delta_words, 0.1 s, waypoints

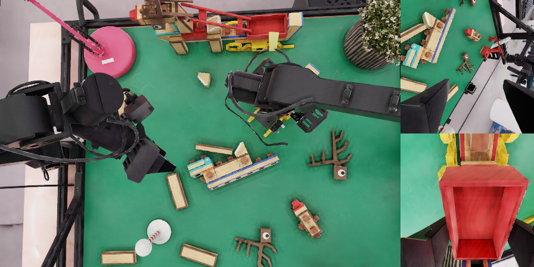R 115 737 129, 19 96 19, -71 0 70, 52. L -142 550 -21, 66 64 -41, 50 -77 -40, 57. Camera 822, -13 99 5, 99 13 0

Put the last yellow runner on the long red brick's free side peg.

R down 3 tipaway 0 close 14 L right 0 tipaway 0 open 1
